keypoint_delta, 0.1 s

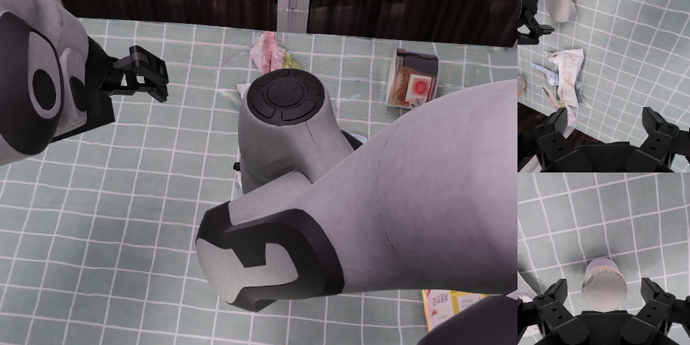R 26 838 337, 1 100 0, -28 0 -96, 85. L -156 686 441, 30 93 23, -93 33 -15, 85. Camera 890, 0 89 46, 100 0 0

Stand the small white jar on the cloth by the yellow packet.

R496520504500500499499499499
